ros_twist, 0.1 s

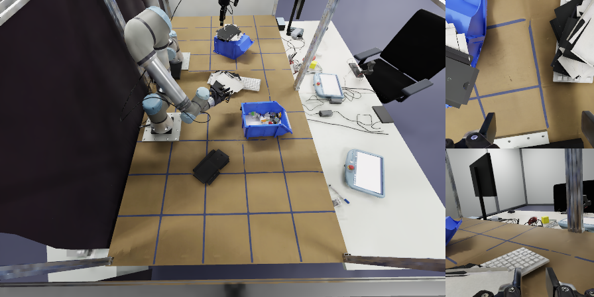R 473 -179 152, 73 67 -11, 66 -74 -9, 28. L 431 261 369, -9 3 -100, -17 -99 -2, 87. Camera 421 -1131 1018, 0 49 -87, 100 -1 -1

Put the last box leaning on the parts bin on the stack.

right_twist: {linear: {x: 0.040, y: -0.057, z: -0.113}, angular: {x: 0.10, y: 0.27, z: -0.60}}
right_gripper: {position: 0.028}
left_twist: {linear: {x: 0.000, y: 0.000, z: 0.000}, angular: {x: 0.00, y: 0.00, z: 0.00}}
left_gripper: {position: 0.087}
